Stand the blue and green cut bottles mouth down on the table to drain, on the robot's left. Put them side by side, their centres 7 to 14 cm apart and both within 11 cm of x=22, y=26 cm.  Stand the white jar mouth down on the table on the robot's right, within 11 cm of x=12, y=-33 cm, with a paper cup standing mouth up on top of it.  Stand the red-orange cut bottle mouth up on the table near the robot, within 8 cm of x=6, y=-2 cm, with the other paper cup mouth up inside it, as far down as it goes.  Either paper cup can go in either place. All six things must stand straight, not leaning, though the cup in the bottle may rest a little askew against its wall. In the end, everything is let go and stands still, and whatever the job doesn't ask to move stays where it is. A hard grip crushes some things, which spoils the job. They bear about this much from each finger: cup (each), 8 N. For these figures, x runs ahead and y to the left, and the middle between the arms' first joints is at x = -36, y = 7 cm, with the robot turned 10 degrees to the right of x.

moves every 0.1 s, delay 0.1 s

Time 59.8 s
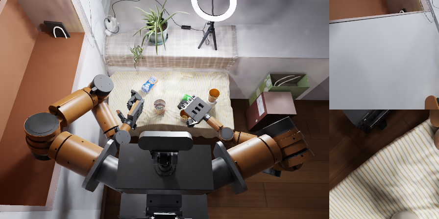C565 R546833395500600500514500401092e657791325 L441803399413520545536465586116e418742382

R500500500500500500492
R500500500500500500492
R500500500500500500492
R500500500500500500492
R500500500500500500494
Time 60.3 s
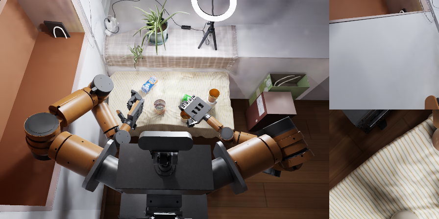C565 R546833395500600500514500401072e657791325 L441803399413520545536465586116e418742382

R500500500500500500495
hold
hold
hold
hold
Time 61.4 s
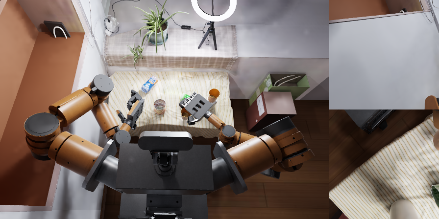C565 R546822395500600500514500401067e655792323 L441803399413520545536465586116e418742382

R499489499
R499497499
hold
hold
hold
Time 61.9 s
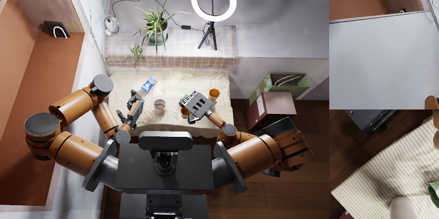C565 R546819395500600500514500401067e654792325 L441803399413520545536465586116e418742382

R497494501
R493488503
R481472507
R470458510
R459455512499499501500
R454457515
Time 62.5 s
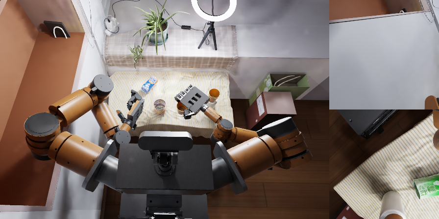C565 R536806399501600499513499401067e644792336 L441803399413520545536465586116e418742382

R448470518499499501500
R443484520
R448502519
R453518517499500501500e471482523
R471517511e486484522
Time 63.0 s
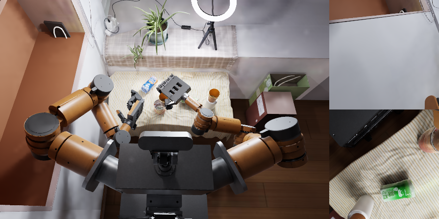C565 R508799409499600496514496401067e619786352 L441803399413520545536465586116e418742382

R489509508
R495504502
hold
hold
hold
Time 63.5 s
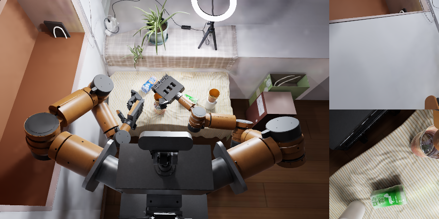C565 R502802411500600496514496401067e615782357 L441803399413520545536465586116e418742382

R501505501
R501510501500500499500
R501518501e504497506
R500523500e506497506
R502525502
R501525501
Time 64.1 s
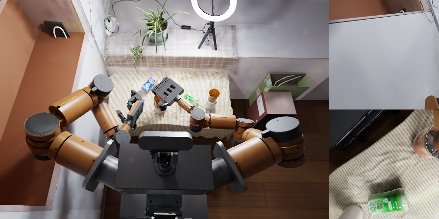C565 R502811412500600496514496401067e617782358 L441803399413520545536465586116e418742382

R501522500
R501519500e502498504
R501514500e502496507
R501509501
R500505500
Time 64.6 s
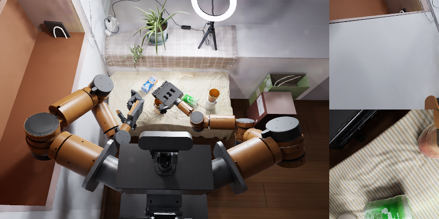C565 R502821412500600496514496401067e618782358 L441803399413520545536465586116e418742382

R500502500
R500501500500500500525
R501501499500500500525e502495507
R501500497500500500523e503495508
R502499497500499499516
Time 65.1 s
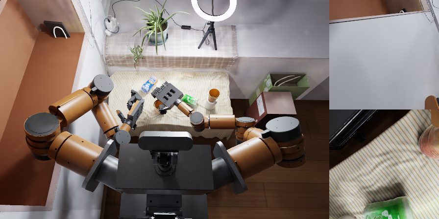C565 R503822411500600496514496401098e618781359 L441803399413520545536465586116e418742382

R501500498
hold
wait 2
R500495500
R500491500
R503492501501501499500
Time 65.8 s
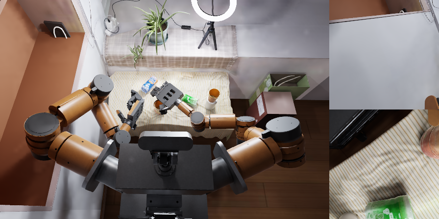C565 R503820410501600496515496401108e618780360 L441803399413520545536465586116e418742382

R506493502501502497500
R521497508503507488500
R536501513505511479500e486490508
R540501513505512476493e480487509
R543500517507513474492
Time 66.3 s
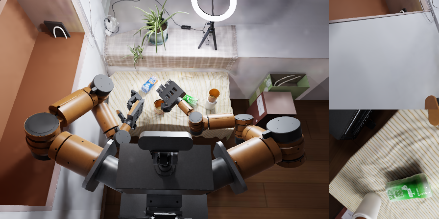C565 R516819415526596501501501400105e614778362 L441803399413520545536465586116e418742382

R543502517507514474500
R544502517506514474500
R541502516506513475500e472485499
R539503516506512475500e471486496
R525500512505508483500
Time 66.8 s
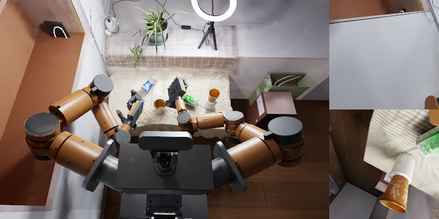C565 R542821425571570498479519404100e600772362 L441803399413520545536465586116e418742382

R511500505503504493500
R505500502501501497500
hold
hold
hold
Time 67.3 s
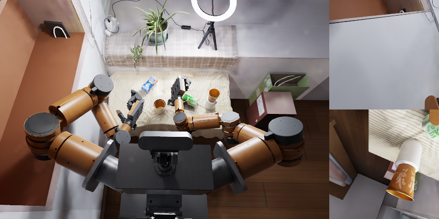C565 R547821428579561496476525406100e595770359 L441803399413520545536465586116e418742382

R501512500
R501523500
R501527500
R500529499499500500500
R500527499
R501524500e488494496
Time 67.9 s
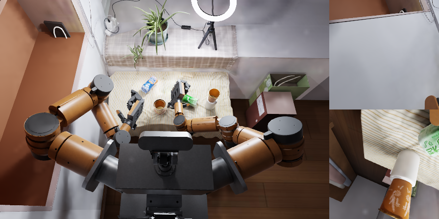C565 R547834428578562495476523406101e592772355 L441803399413520545536465586116e418742382

R501516501501500499491
R500508502501500498491
R500504502500500499484
R501498506501499500485
R502500503500500500485
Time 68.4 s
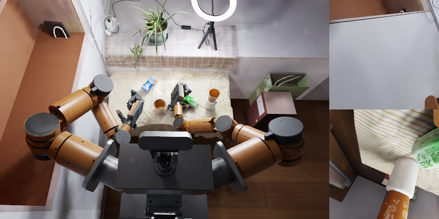C565 R547841428579561495476524406076e588769353 L441803399413520545536465586116e418742382

R501500500500500500485
hold
hold
hold
hold
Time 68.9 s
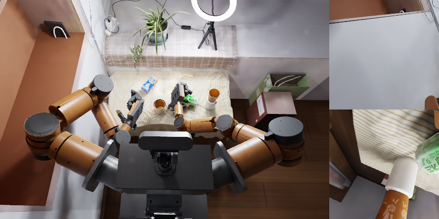C565 R548841428579561495476524406061e589769355 L441803399413520545536465586116e418742382

hold
R500494500
R500489500
R500480501
R500472501
R500475501
R499480500
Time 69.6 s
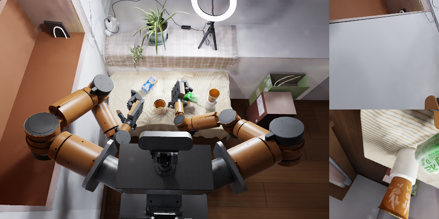C565 R548831428579561496476524406061e592766362 L441803399413520545536465586116e418742382

R499490500
hold
hold
hold
R500500503502501503500
R500500506504503507500
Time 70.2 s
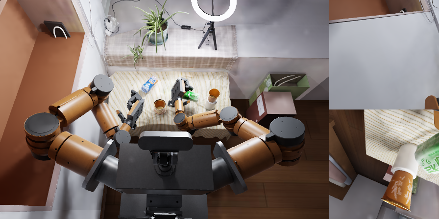C565 R547827429578562496475524406061e594765365 L441803399413520545536465586116e418742382

R498499513507504515500
R496498520511505523500
R495497522512504524500
R493497522511501524500
R491497521510498525500
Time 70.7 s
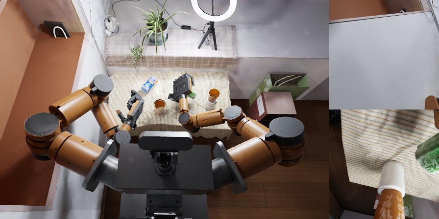C565 R544826438548588505459527413061e601768367 L441803399413520545536465586116e418742382

R490497519510497525500e521512500
R488498515509495524500e521512498
R487499512507493524500
R487500508506490524500
R487501503505489523500
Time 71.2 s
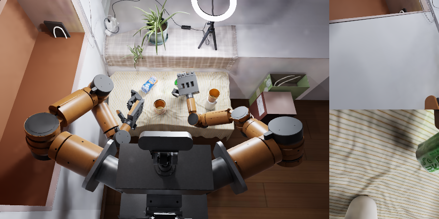C565 R535824446496597523456519412061e613772368 L441803399413520545536465586116e418742382

R488504497502487522500
R488506492501485522500
R492509488499485520500
R494511483497485518500
R498515489498491511500
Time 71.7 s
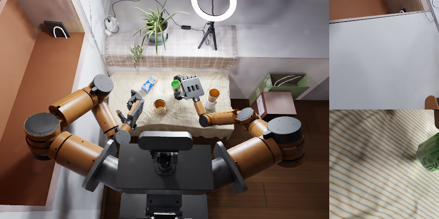C565 R527826442447583515477503403061e621776367 L441803399413520545536465586116e418742382

R500519495499496504500
R499516496
R500514499
R500509499
R500505499
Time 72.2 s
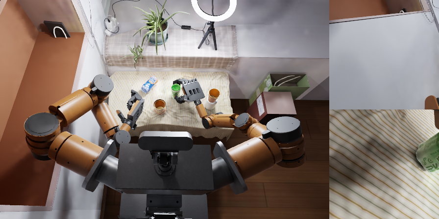C565 R527834440440579510483500401061e618780361 L441803399413520545536465586116e418742382

R500502500500500499523
R499500499501500499523
R500499497500500501522
R500500495500500500515
R500501498
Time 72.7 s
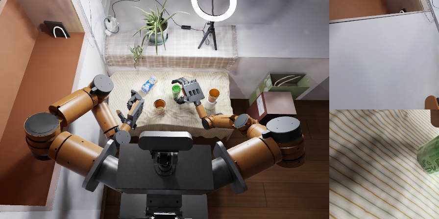C565 R527835439441580511483501401098e618780361 L441803399413520545536465586116e418742382

hold
hold
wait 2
R500491500 L505501506500497496500
R500482500 L510502511500494492500
R501470501 L521503525500487483500
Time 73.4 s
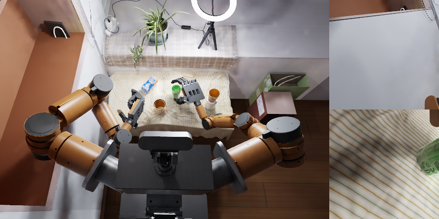C565 R527831438441580511483501401099e621778364 L443803401412526541530463588116e418742382

R501462501 L531504537500481475500
R502461502 L529505541501480472495
R502462500 L528506543502481471495
R512465494501499500500 L523509543502483471494e489524495
R521467489503499498500 L518512543502484470494e488528493
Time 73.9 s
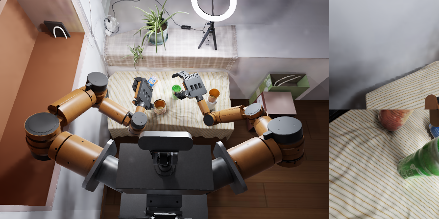C565 R528813437441580511483501401099e632771373 L459806422427567515480459589108e416745382

R518477491503500498500 L510518538500483470500
R513487494e518500498 L507519534500484471500
R506495497e510502497 L505519529498484471500
L504519524497483471500
L507515521497483471500e500514493
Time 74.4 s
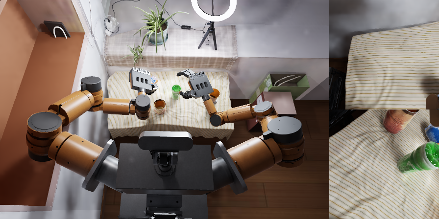C565 R535804433443581513484505401099e643768375 L466815441478597498435487575104e413755379

L510512518495483471500e500511494
L512507516495483472500
L515501515496484473500
L511500510497489482500
L506500505498494491500
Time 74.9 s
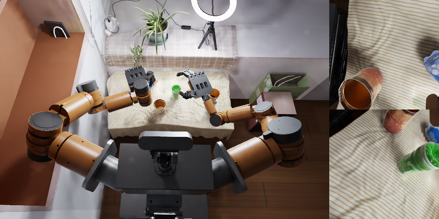C565 R535804433443581513484505401099e643768375 L473819451533594493420532551105e415758376

L503500502499498496500
hold
hold
hold
L501512500
L501524500
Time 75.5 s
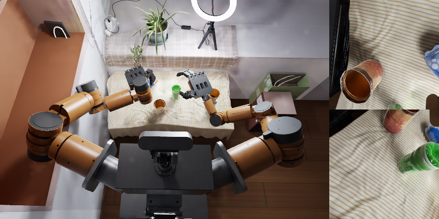C565 R535804433443581513484505401099e643768375 L474820452538592493420537548105e416758376

L500530499
L500532499500500500500
L500530498
L499528498
L500520499500500500489
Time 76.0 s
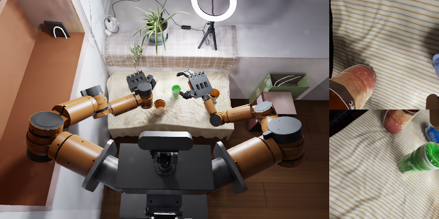C565 R535804433443581513484505401099e643768375 L474836452539592493420537548105e422760370

L500513499500500500489
L498507500499500500484
L497503501499500500484
L498501502500500500485
L499500501500500500486
